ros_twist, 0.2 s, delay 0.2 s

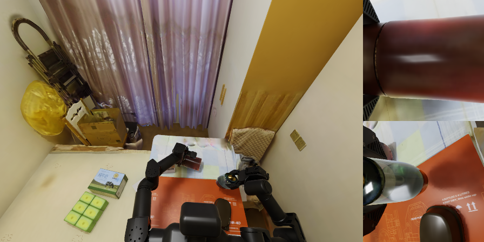R 396 -250 196, 20 54 -82, -94 34 0, 76. L 626 92 38, 23 6 -97, -94 27 -21, 108. Camera -58 56 1237, 70 4 -72, 6 -100 0

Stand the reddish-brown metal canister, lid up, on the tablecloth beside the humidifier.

right_twist: {linear: {x: 0.000, y: 0.000, z: 0.000}, angular: {x: 0.00, y: 0.00, z: 0.00}}
right_gripper: {position: 0.036}
left_twist: {linear: {x: 0.002, y: -0.001, z: -0.010}, angular: {x: 0.00, y: 0.00, z: 0.00}}
left_gripper: {position: 0.108}
